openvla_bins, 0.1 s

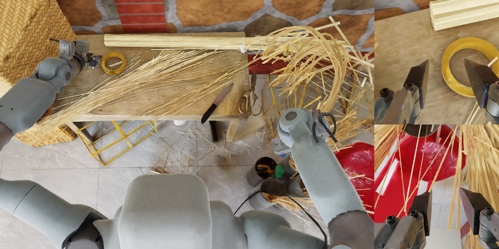R 433 87 949, 59 25 77, -13 -91 40, 32. L -365 -277 1244, 18 -39 90, 97 23 -9, 39. Camera 1572, -1 -35 -93

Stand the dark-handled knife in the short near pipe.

120 122 134 127 126 122 82 128 128 128 128 128 128 100
